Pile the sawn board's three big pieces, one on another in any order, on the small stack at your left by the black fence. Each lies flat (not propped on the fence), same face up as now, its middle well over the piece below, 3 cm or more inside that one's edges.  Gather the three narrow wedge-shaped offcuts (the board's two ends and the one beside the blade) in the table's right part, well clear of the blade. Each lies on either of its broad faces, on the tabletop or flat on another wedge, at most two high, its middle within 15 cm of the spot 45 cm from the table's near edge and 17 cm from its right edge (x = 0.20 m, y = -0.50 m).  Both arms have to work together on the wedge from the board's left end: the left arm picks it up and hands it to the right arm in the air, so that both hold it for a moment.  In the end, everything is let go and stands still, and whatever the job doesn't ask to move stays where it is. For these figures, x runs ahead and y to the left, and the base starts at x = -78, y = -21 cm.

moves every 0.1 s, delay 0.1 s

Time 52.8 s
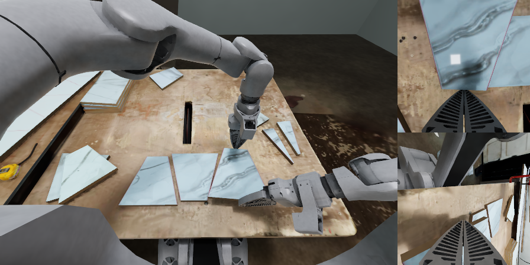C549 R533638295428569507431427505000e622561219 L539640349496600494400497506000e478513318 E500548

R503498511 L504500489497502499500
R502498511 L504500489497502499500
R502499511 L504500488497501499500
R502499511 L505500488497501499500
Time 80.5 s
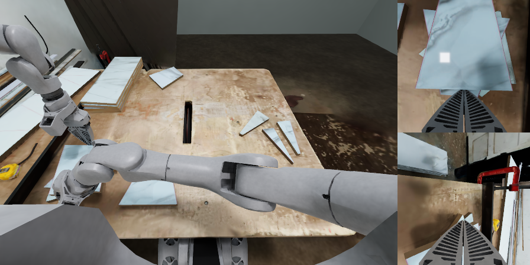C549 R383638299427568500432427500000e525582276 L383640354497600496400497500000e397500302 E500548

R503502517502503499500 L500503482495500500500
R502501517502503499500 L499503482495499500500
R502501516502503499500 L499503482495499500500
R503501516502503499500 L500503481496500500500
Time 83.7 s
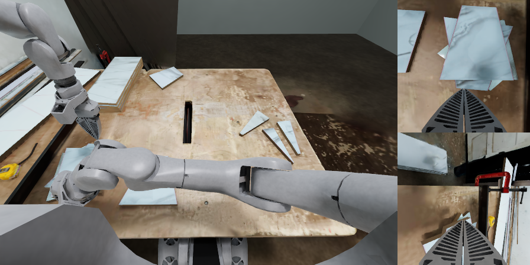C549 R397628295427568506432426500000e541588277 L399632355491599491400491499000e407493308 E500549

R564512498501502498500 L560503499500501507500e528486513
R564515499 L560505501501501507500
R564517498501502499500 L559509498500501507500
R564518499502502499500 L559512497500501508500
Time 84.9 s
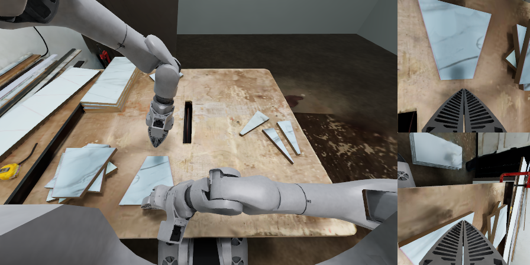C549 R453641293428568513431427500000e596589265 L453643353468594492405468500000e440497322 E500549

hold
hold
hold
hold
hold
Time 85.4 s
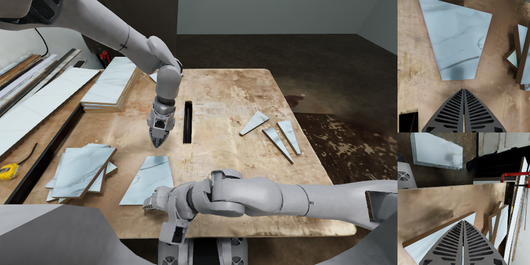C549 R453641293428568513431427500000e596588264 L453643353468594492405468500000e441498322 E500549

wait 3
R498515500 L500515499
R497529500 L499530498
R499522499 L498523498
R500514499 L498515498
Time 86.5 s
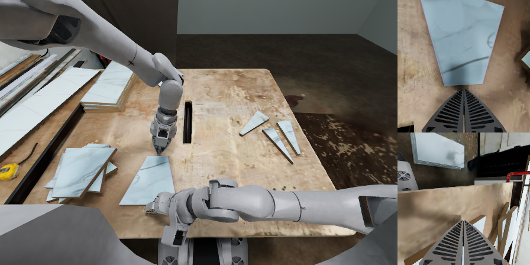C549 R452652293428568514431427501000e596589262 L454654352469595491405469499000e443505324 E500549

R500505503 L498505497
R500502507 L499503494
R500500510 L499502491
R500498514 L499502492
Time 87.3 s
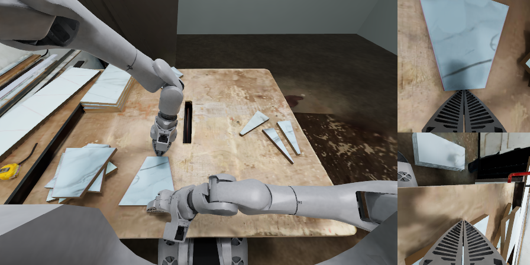C549 R452654294428568511431427501000e595589264 L454656350468595493405468498000e442505324 E500549

R501489516 L500494492
R501477516 L499481492
R501467515 L499471491
R501464516 L500467491
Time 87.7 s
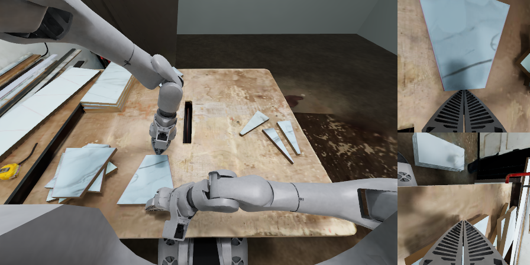C549 R452649295428569510431428500000e595589266 L454651350468595493405468498000e441501323 E500549

R501464516e498500505 L501467491
R501465515e496501505 L501467491
R501466512 L501468488497501500500
R501479513 L502481489497501499500
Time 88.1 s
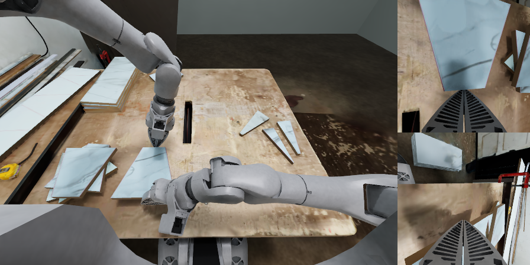C549 R452635295428569510431428500000e595588267 L453638350468595494405468497000e438492320 E500549

R500491515 L501494491
R501496514 L501500489
R501497513 L502501489
R501497514 L502501489
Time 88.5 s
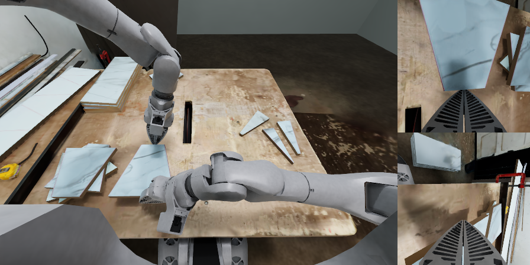C549 R452632295428568510431427500000e593589269 L453634350468595494405468497000e436489319 E500549

R501497514 L502501490
R501497514 L502501490
R501497514 L502501490
R493497517 L493501489
R485497521 L485501487
R475497524 L474501488497502500500
R470497524502502500500 L469501489497502500500
R467497524502502500500 L467501489496501500500
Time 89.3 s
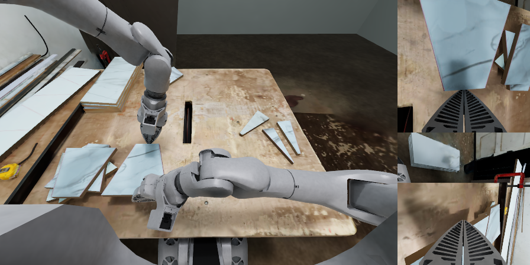C549 R443632296427568509431427500000e585591272 L444634352468595495405468497000e432488317 E500549

R467497525503503500500 L467501489496501499500
R466496526503504500500 L467502491496501499500
R466495527503504500500 L466501491496501499500
R467495527503503500500 L466501491496501499500
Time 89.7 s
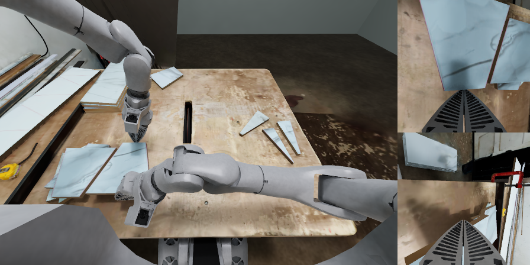C549 R429632298428568508431427500000e571592276 L430634353468595495405468497000e425488315 E500549

R467495527503503500500 L466502491496501500500
R467496526503503500500 L466502490496501500500
R466495524503503500500 L466502490496501499500
R466495524502504500500 L465502490496501499500
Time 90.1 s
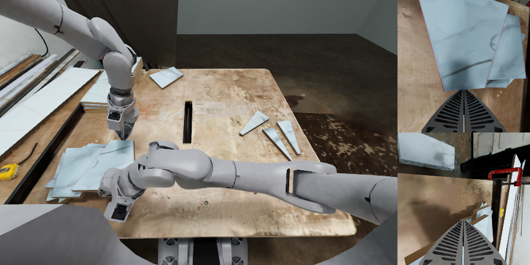C549 R415633301428569509431428499000e558592278 L416634356468595495405468497000e419489313 E500549

R465494525502504500500 L465502490496501500500
R466494525502503501500 L465502489496501500500
R466495524502503501500 L465503488495501499500
R466496523503503500500 L465503488495501499500
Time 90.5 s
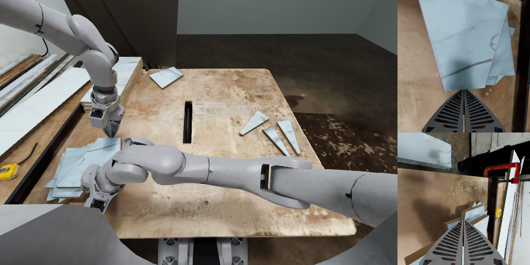C549 R401632304428569509431427500000e544589279 L402633359468595496405468497000e414490311 E500549

R469495521503503500500 L467504486495501500500e485510495
R480495519502502500500 L478504484495500500500e488509496
R484496519 L481505482495500500500
R484496520502503500500 L481505484495501500500
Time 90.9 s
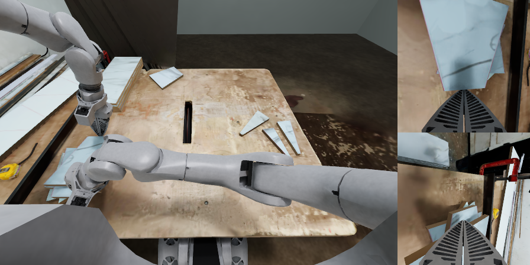C549 R391632305428569509431428499000e534585280 L392633360468595496405468497000e410493310 E500549

R485495521502503500500 L483504484495501500500
R488496520502503501500e489490506 L486504483495501500500
R492496519502503501500 L490504483495501499500
R495499520502503500500 L493506483496501499500
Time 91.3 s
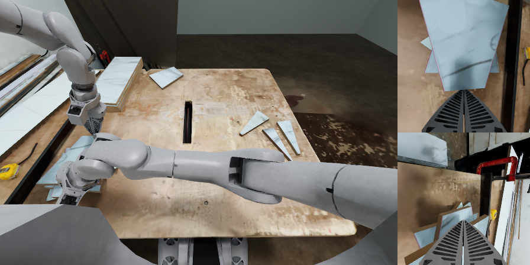C549 R386632306428568509431427499000e530582280 L387633361468595495405468497000e409494310 E500549

R496501519502503500500 L494508482496501500500
R498503519502503500500 L496509483495501500500
R499503519502503500500 L497510483495501500500
R499502518502503500500 L496509483495501500500
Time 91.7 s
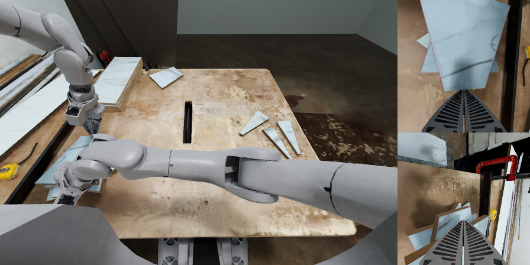C549 R384633306427568509431427499000e528581280 L385634361468595496405468497000e409495310 E500549

R499502517502503500500 L495509483495501500500
R500502517502503500500 L495508483495501500500
R501501517502503499500 L497506482495501500500
R501500517502503499500 L498504482495501500500
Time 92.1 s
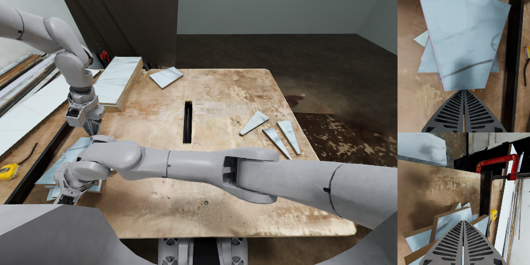C549 R383634306427568509432427499000e527581279 L384636361468595496405468497000e409496310 E500549

R502499517502503500500 L498504482495501500500
R503499517502503500500 L499503482496501500500
R503499517502503500500 L499503482496501500500
R503499518502503500500 L499504483495501500500
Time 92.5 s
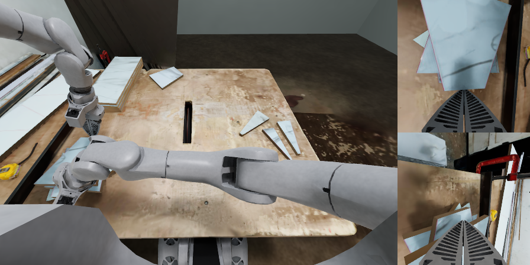C549 R383634306427568509431427499000e526581279 L384636361468595496405468497000e409496310 E500549

R503500518502503500500 L498504483495501500500
R503499518502503500500 L498504483495501500500
R503499517502503500500 L499503483496501500500
R503499517502503499500 L499503482496501500500
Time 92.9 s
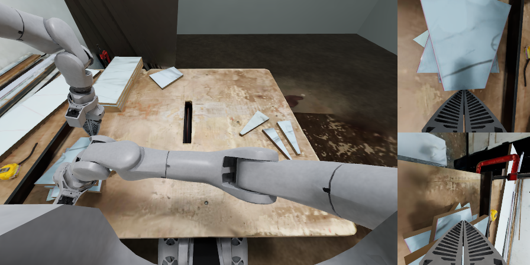C549 R383634306427568509432427499000e526581279 L384636361468595495405468497000e409496310 E500549

R503500518502503499500 L499503483496501500500
R503500518502503500500 L498504483495501500500
R503500519502503500500 L498504484495501500500
R503499518502503500500 L498504483496501500500
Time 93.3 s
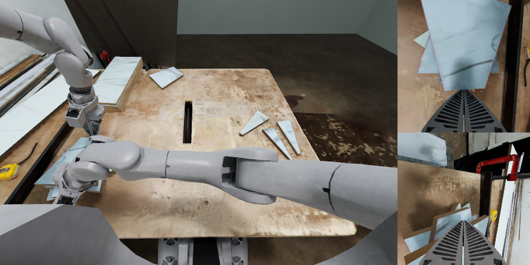C549 R383634306427568509431427499000e526581279 L384636361469595495405468497000e409496310 E500549

R503499518502503500500 L498503483496501500500
R502502513502503499500 L498505487496501500500
R502505509502504499500 L498507491495501500500
R501505506502503500500 L498507492495501500500
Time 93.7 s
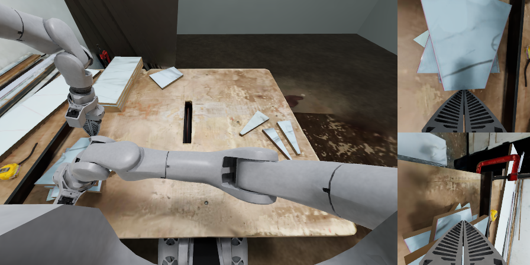C549 R383635306428568511431427499000e526581279 L384637361469595495405469497000e410497311 E500549

R501504502 L498505494496501501500
R500501500 L498502497
R499499497 L499499500
R499493493 L499495503
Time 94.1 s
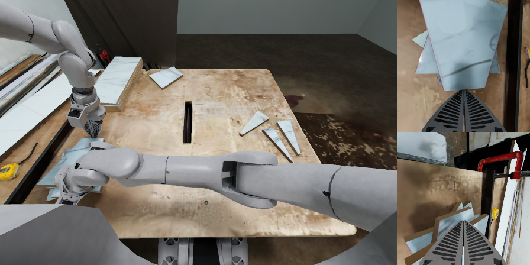C549 R383636306428568513431427499000e527582278 L384638361468595492405468498000e413499313 E500549

R500489489 L499492506
R502477491 L498482504
R504468494 L498474502
R518463500500501500540 L498466495500501500540
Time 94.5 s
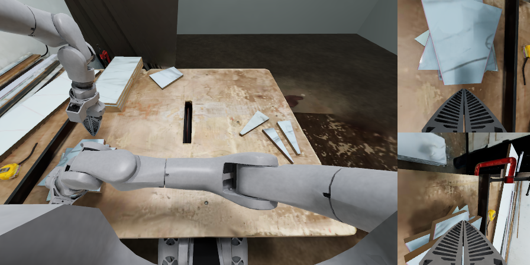C549 R383628302428568513431427500000e529582278 L384632364468594492405468499000e414496313 E500549

R531464502500501500540 L499463488500500500540
R534472504500500500540e527502522 L500465481500500499540
R532477505500500500540e526499523 L500468479500501500540
R526484505501500499540 L501475482500501500540e491477481
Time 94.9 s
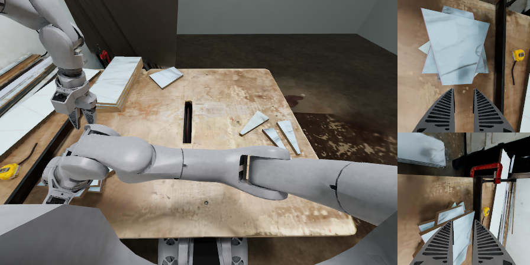C549 R395615301427568512432427500061e535583283 L383619357468594491405468499060e410488307 E500549

R520488503500500499540 L502480488500500499540e494482485
R510493503500501499540 L502488497501500499540
R504498503500501500529e503496508 L500496497500501500530
R501500502500500500514e502496507 L500500496499501500514
